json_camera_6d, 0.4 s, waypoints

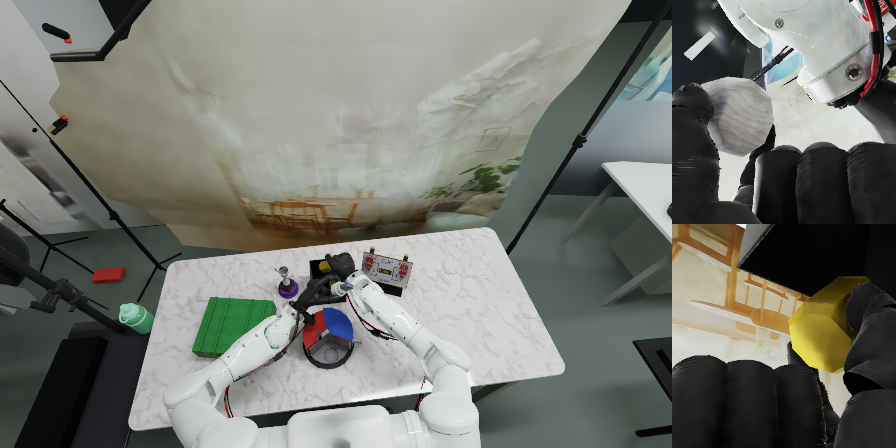R -14 166 1285, -57 22 79, 11 97 -19, 42, tips -2 -109 204, -2 -166 202, -9 -122 125, 3 -126 100, 12 -120 79. L 8 220 1059, 93 -6 -35, 16 -80 57, 44, tips -30 112 221, -23 165 202, -22 124 120, -8 125 110, 5 126 101. Camera 1296, -3 -62 -78
{"right": {"position": [-0.014, 0.166, 1.285], "rotation": [0.811, 0.020, 0.584, 0.115, 0.975, -0.192], "gripper": 0.042, "thumb": [-0.002, -0.109, 0.204], "index": [-0.002, -0.166, 0.202], "middle": [-0.009, -0.122, 0.125], "ring": [0.003, -0.126, 0.100], "little": [0.012, -0.120, 0.079]}, "left": {"position": [0.008, 0.220, 1.059], "rotation": [0.317, 0.592, 0.741, 0.163, -0.804, 0.572], "gripper": 0.044, "thumb": [-0.030, 0.112, 0.221], "index": [-0.023, 0.165, 0.202], "middle": [-0.022, 0.124, 0.120], "ring": [-0.008, 0.125, 0.110], "little": [0.005, 0.126, 0.101]}}

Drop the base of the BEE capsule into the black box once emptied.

{"right": {"position": [-0.015, 0.173, 1.299], "rotation": [0.813, 0.020, 0.582, 0.117, 0.974, -0.196], "gripper": 0.030, "thumb": [-0.003, -0.109, 0.204], "index": [-0.002, -0.166, 0.202], "middle": [-0.009, -0.122, 0.125], "ring": [0.003, -0.126, 0.100], "little": [0.012, -0.120, 0.079]}, "left": {"position": [0.007, 0.220, 1.060], "rotation": [0.311, 0.598, 0.739, 0.168, -0.800, 0.576], "gripper": 0.030, "thumb": [-0.030, 0.112, 0.221], "index": [-0.023, 0.165, 0.202], "middle": [-0.022, 0.124, 0.120], "ring": [-0.008, 0.125, 0.110], "little": [0.005, 0.126, 0.101]}}
